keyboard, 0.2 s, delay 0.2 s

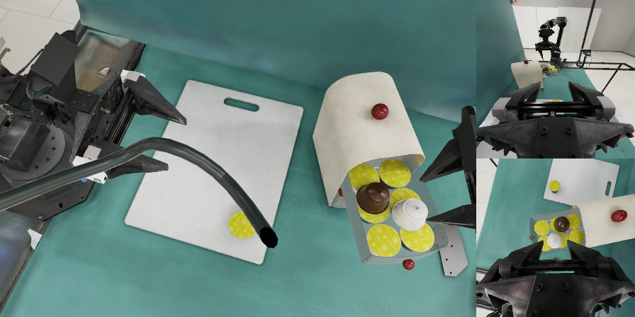R 277 528 205, -52 86 4, 3 -2 100, 56. L -91 451 256, 96 10 -27, -27 -3 -96, 66. Camera 737, 0 89 45, 100 0 0

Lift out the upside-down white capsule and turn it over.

R> x1
